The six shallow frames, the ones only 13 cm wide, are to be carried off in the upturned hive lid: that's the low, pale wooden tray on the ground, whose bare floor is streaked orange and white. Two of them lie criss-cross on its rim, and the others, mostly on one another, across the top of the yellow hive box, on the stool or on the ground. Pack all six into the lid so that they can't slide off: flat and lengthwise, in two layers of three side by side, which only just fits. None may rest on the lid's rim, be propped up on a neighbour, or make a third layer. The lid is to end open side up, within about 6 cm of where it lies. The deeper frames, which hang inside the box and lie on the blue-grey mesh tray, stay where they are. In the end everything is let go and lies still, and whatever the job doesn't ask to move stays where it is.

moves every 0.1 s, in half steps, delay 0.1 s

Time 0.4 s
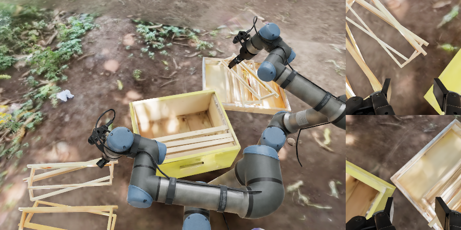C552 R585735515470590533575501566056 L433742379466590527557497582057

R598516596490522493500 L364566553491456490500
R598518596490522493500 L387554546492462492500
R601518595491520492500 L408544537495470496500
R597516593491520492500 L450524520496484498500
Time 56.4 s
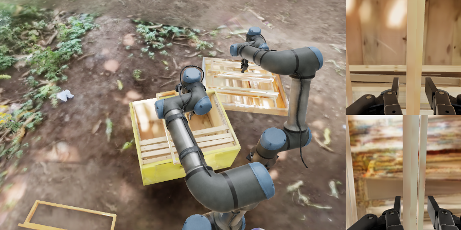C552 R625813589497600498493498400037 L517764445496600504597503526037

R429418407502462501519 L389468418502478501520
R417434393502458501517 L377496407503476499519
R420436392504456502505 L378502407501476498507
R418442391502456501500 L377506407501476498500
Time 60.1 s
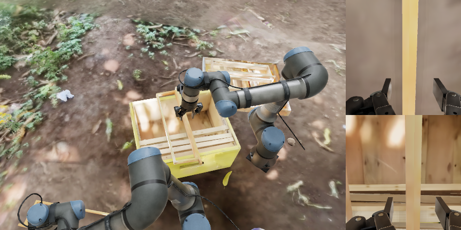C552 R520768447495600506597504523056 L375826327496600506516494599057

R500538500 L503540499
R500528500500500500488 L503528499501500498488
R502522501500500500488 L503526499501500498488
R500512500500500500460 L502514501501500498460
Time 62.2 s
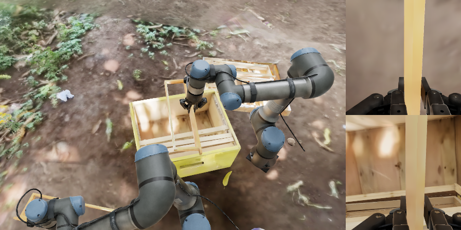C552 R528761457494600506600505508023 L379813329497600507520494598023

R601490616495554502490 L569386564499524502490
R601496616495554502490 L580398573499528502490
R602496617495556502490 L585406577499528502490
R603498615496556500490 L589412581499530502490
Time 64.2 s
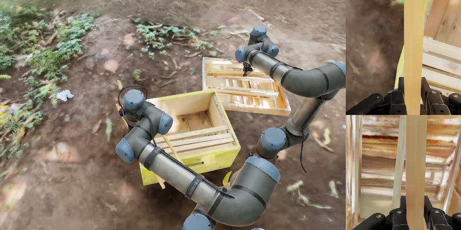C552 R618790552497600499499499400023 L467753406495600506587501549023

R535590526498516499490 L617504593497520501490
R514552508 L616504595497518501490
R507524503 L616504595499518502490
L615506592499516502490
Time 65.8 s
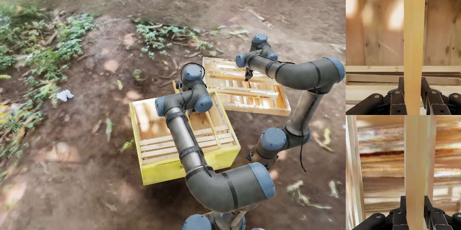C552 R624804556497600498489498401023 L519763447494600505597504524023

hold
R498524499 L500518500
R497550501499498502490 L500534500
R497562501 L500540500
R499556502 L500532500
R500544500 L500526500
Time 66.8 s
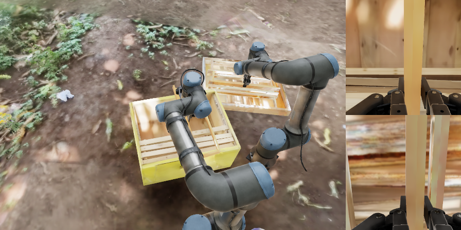C552 R624819557496600498490498401023 L519772447495600505597504524023

R496518498
R498508499
R498504499
hold
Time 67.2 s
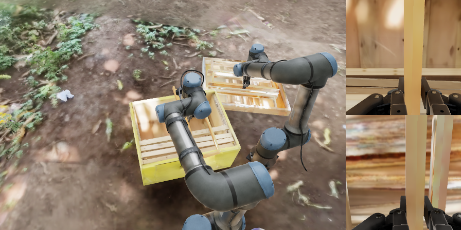C552 R624822556496600498490498401023 L519773447495600505597504524023

hold
R497498501500500500514 L500498500498500499514
R497498501500500500514 L500496500498500499514
R497476501500500500514 L500476500498500499514
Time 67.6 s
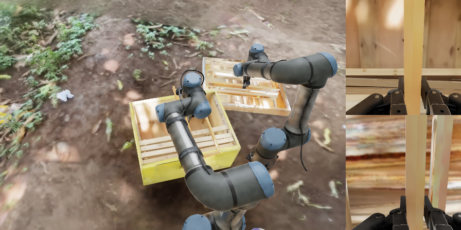C552 R624822556496600498490497401027 L519773447495600505597504524026

R500452500500500500506 L500456500500500500507
R483414484500490500500 L479424493500494500500
R468394467502480501500 L461406485500490500500
R441390440504464502519 L417424471502480501520
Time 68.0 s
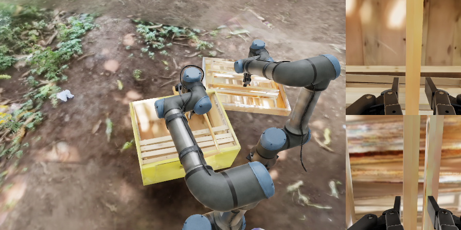C552 R622812555497600497493497400037 L517764447495600504597504526036

R428402424504456502519 L390454462503474499520
R414416410504450502517 L368482453503468499519
R413420407504450502505 L369490451501468498507
R412424404504448502500 L369494451501470498500
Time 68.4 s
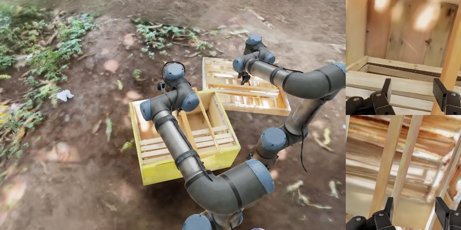C552 R609795541496600498521499402056 L497755440494600505591503541057

R412426404504446502500 L367494450501470498500
R413428402504448500500 L369492449501468498500
R413430402504448500500 L369490449503466499500
R411430402504450500500 L371492450501468498500
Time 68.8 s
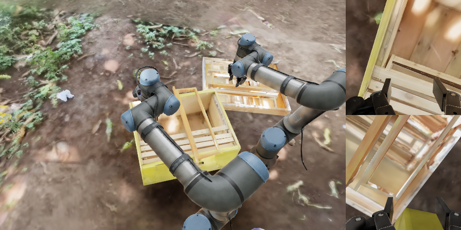C552 R593781523496600500552502415056 L473754431494600505581502559057

R410430404504450502500 L372494453501470498500
R410432404504452502500 L395494460501476498500
R409434401504454500500 L417496469501480498500
R406442399506452500500 L457498484501490498500
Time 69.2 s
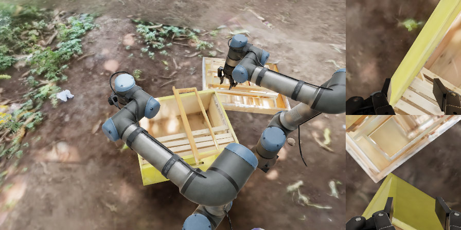C552 R576769505496600500576503435056 L452753423494600505569501572057

R404450399508448501500 L482500492
R402460398506446500500
R402462398506448500500
R401466395505450498500
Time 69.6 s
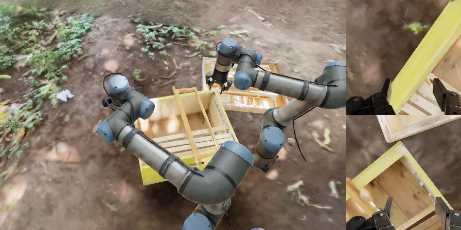C552 R558761486495600503593506463056 L448753422495600505567500574057

R401468395505450498500
R399470394503452497500
R399472394504452500500
R401482395504452500500
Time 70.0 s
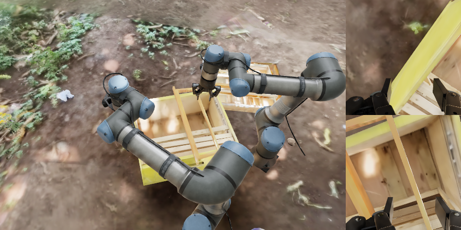C552 R540755467495600504600505494056 L448753422495600505567500574057

R403490396505452498500
R424512422503464499500
R447530445503476499500
R479528478500490500500
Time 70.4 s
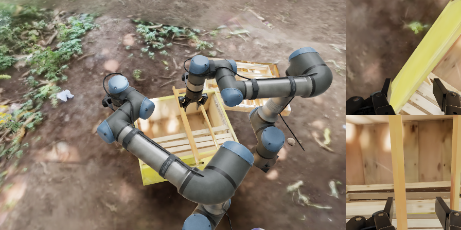C552 R525754451495600505598504519056 L448753422495600505567500574057

R491514490
hold
hold
hold
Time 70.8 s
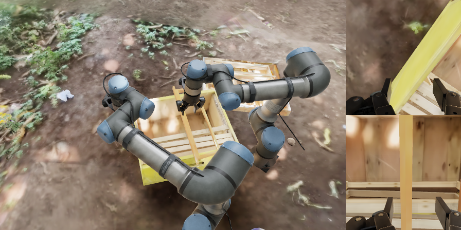C552 R522757448494600505597504523056 L448753422495600505567500574057

hold
R491528496
R480556491499500497500
R482572492
R491564496
R500548500
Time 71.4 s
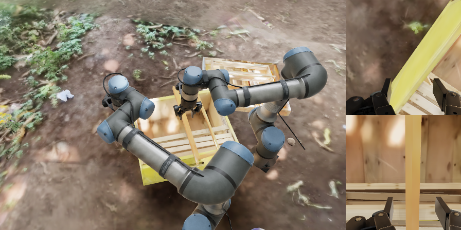C552 R520766447496600505597503523056 L448753422495600505567500574057

R500538500
R500528500500500500488
R500522500500500500488
R500512500500500500460
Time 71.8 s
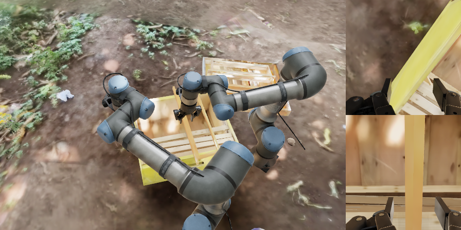C552 R519773447495600505597503523050 L448753422495600505567500574057

R500504500500500500460
R500498500500500500460
R500498500500500500474
R500498500500500500477
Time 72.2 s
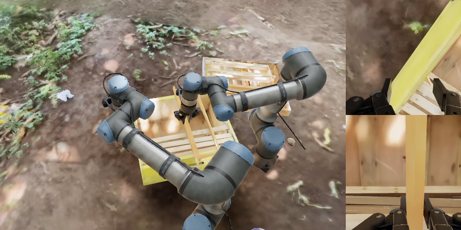C552 R519774447495600505597503523023 L448753422495600505567500574057

R500498500500500500477
R500498500500500500477
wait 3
R500478500
R500458500
R517434520500510500490
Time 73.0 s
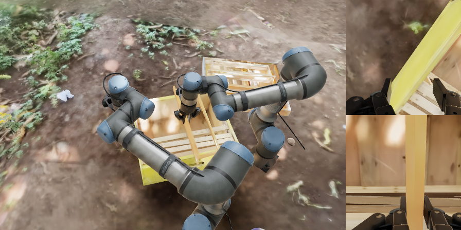C552 R520772447496600505597503523023 L448753422495600505567500574057

R536426543499522502490
R564440579498542504490
R579462601497552503490
R592482615497560503490
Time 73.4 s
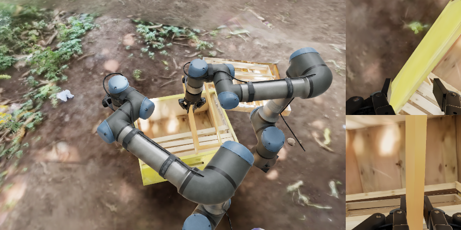C552 R525761454495600505599504512023 L448753422495600505567500574057

R594488616496558500490
R595494614497558503490
R594496616495558502490
R592498615497558503490
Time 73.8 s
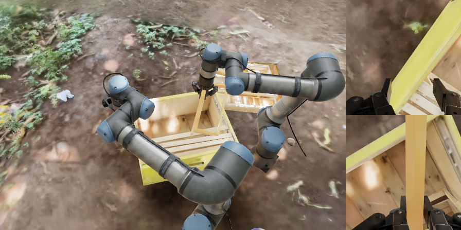C552 R544758478496600504595505470023 L448753422495600505567500574057

R592498617496558500490
R592496615497556501490
R594496616496554500490
R592498615497554501490
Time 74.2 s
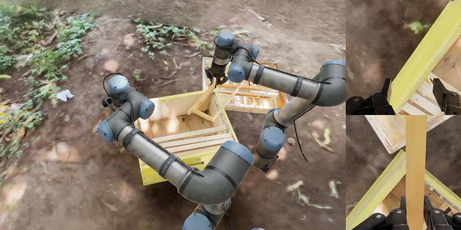C552 R561758499496600503578505437023 L448753422495600505567500574057

R592500615496554500490
R593504613497556501490
R596506612495556502490
R594516607497558501490
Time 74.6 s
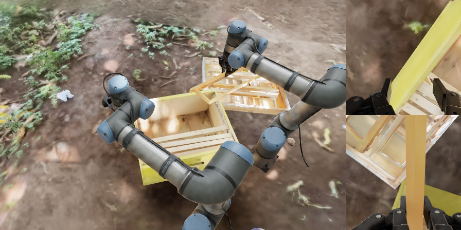C552 R576758518496600502556504417023 L448753422495600505567500574057

R593520602496560500490
R595532594496560500490
R597538589496560500490
R599562574497554501490
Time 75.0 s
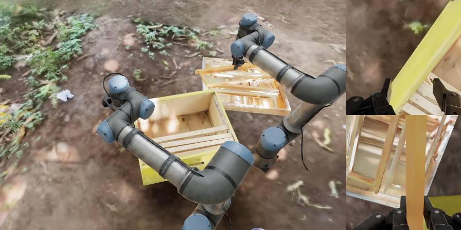C552 R596762539496600500516501401023 L448753422495600505567500574057

R601578564497552501490
R596604536496534500490
R585618514496520498490
R567630491496502498490
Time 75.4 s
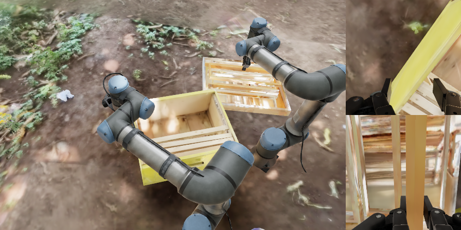C552 R614777549496600500488499401023 L448753422495600505567500574057

R555634482498496499490
R532614481498494499490
R519594486
R504550495
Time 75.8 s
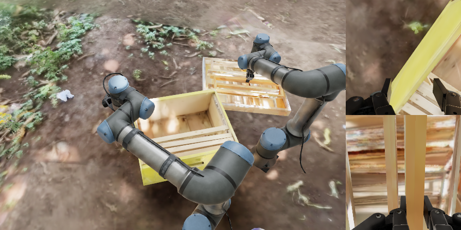C552 R622797547497600499489498401023 L448753422495600505567500574057

R503524497
hold
hold
R503528499500498500490
R503554499
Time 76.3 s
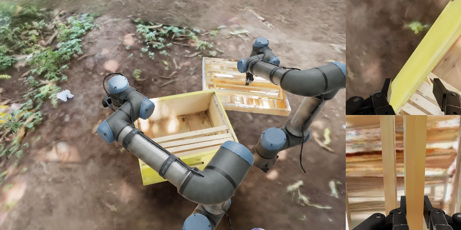C552 R623804546497600498489498401023 L448753422495600505567500574057

R503568499
R502560501
R503548499
R501540498
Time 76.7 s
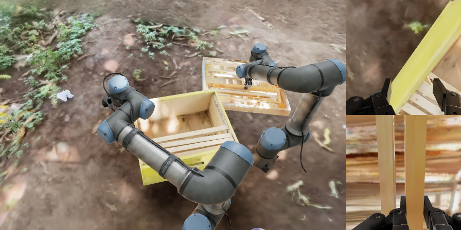C552 R623814546497600498490498401023 L448753422495600505567500574057

R499532497
R498528499
R498522499
R500518500
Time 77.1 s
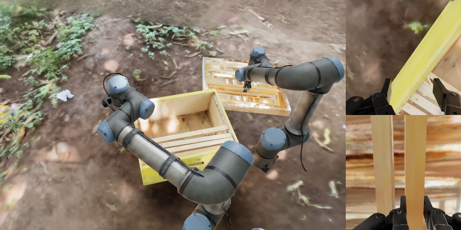C552 R623820546497600498490498401023 L448753422495600505567500574057

R500510500
R500506500
hold
hold
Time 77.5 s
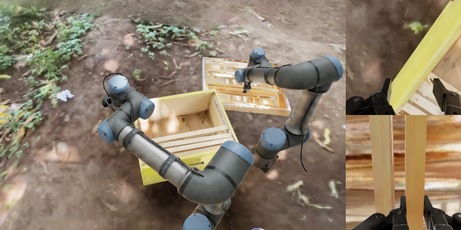C552 R623822546497600498490498401023 L448753422495600505567500574057

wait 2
R501500498498498499514
R500498500498498499509
R500476500500498500509
R499452502
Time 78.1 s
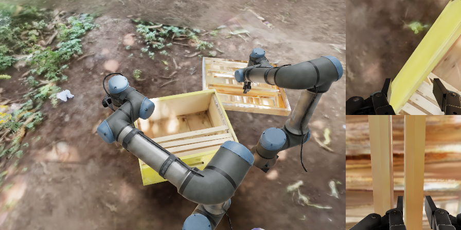C552 R623822546497600498491497400032 L448753422495600505567500574057

R498406504
R500378506
R499354517501500498524
R501354524501500498524
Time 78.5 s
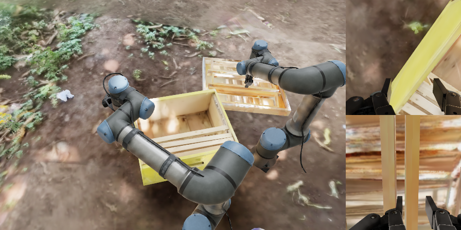C552 R623805547497600498491498400033 L448753422495600505567500574057

R502352531501500498522
R502354531501500498509
R501354533
R501356533
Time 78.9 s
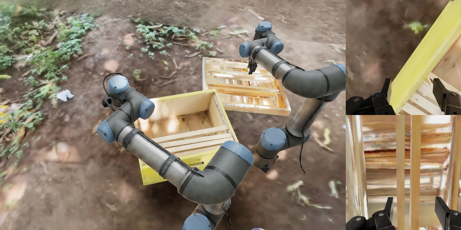C552 R623778552498600498491498400056 L448753422495600505567500574057

R504384528
R503410523
R502454512
R500480504
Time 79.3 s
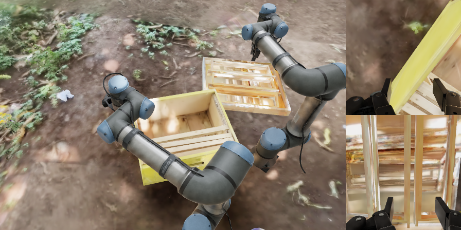C552 R624758557498600499491498400056 L448753422495600505567500574057

hold
hold
hold
hold
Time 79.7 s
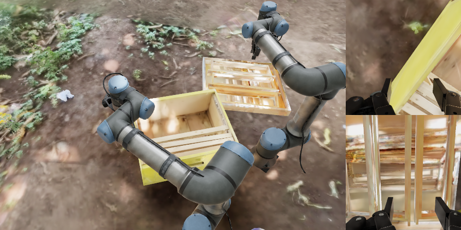C552 R624757558498600499491498400056 L448753422495600505567500574057

hold
hold
hold
hold
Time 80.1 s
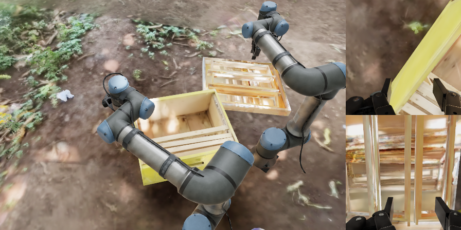C552 R624757557499600498491498400056 L448753422495600505567500574057

hold
hold
hold
hold
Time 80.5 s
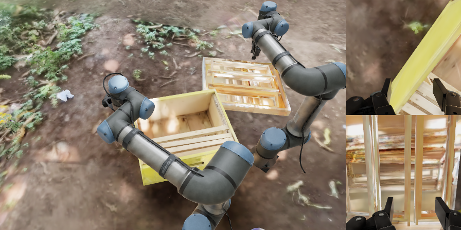C552 R624757557499600498491498400056 L448753422495600505567500574057

done
